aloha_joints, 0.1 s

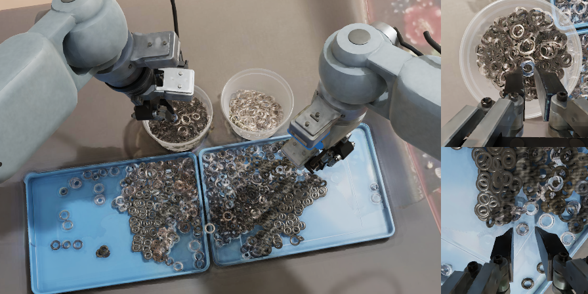R joints -8 51 -45 81 -21 -3 -76, 465 -188 24, -4 6 -100, 81 58 0, 23. L joints 0 -66 46 -64 2 25 68, 560 37 71, 2 -28 -96, -98 16 -7, 12. Camera 100 19 1023, 38 -5 -92, -14 -99 0
[0.005, -1.148, 0.805, -1.120, 0.035, 0.428, 1.181, 0.12, -0.144, 0.883, -0.792, 1.413, -0.370, -0.061, -1.334, 0.23]

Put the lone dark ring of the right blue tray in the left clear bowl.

[0.015, -1.157, 0.809, -1.102, 0.038, 0.416, 1.172, 0.08, -0.142, 0.887, -0.810, 1.397, -0.370, -0.059, -1.318, 0.22]
